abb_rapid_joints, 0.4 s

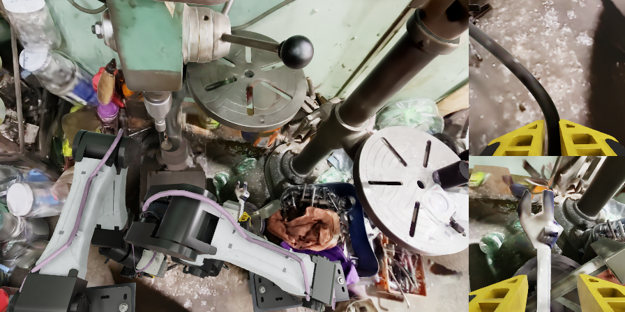R joints 67 158 43 -1 63 95, 195 -137 227, 74 -53 -40, -40 -84 36, 37. L joints -10 184 51 27 41 107, 82 94 79, -33 -61 -72, -92 39 8, 9. Camera 21 39 1013, 41 -21 -89, -10 -98 19
T_ROB_R: MoveAbsJ [67.1,158.0,43.4,-1.4,63.5,95.0], vmax, fine, tool0;
T_ROB_R: g_MoveTo 37.4;
T_ROB_L: MoveAbsJ [-10.1,184.4,50.9,27.2,41.1,107.0], vmax, fine, tool0;
T_ROB_L: g_MoveTo 9.5;

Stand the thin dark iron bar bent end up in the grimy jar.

T_ROB_R: MoveAbsJ [58.3,124.7,33.8,-22.5,46.3,77.8], vmax, fine, tool0;
T_ROB_R: g_MoveTo 37.6;
T_ROB_L: MoveAbsJ [-7.0,165.1,35.8,23.0,44.6,87.1], vmax, fine, tool0;
T_ROB_L: g_MoveTo 0.0;
